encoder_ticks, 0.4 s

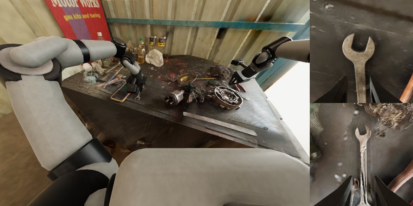R joints -81 46 -78 -44 59 44 -45, 575 -442 35, 35 12 -93, 31 -95 -1, 24. L joints 49 157 75 -86 15 -70 -62, 503 153 19, -1 0 -100, 14 99 0, 24. Torso joints 640. Base. Camera 64 59 373, 70 0 -71, 0 -100 0
1127,2574,1164,1551,2718,2543,1538,24,2605,3838,2901,1072,2214,1254,1342,24,640,0,0,2048

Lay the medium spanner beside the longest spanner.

1133,2569,1165,1552,2717,2541,1541,26,2595,3841,2883,1063,2203,1261,1368,26,640,0,0,2048
